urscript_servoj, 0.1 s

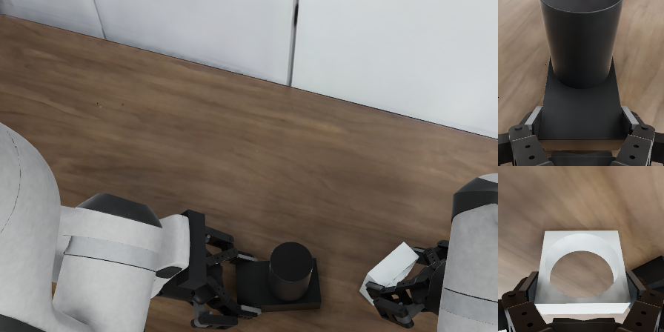R joints 14 1 -9 -151 88 149 2, 457 -157 56, 34 55 -77, -85 53 1, 69. L joints 0 7 -18 -154 -113 141 114, 389 30 20, 28 -72 -63, -93 -37 0, 63. Camera 110 -61 833, 49 16 -86, 31 -95 0
servoj([0.2423, 0.0241, -0.1601, -2.6323, 1.5311, 2.5931, 0.0326]) # right
rq_move(47) # right
servoj([0.0064, 0.1287, -0.3114, -2.6928, -1.9780, 2.4636, 1.9888]) # left
rq_move(66) # left

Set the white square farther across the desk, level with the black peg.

servoj([0.2431, 0.0035, -0.1593, -2.6389, 1.5047, 2.5974, 0.0628]) # right
rq_move(167) # right
servoj([0.0049, 0.1372, -0.3116, -2.6906, -1.9827, 2.4691, 1.9947]) # left
rq_move(186) # left
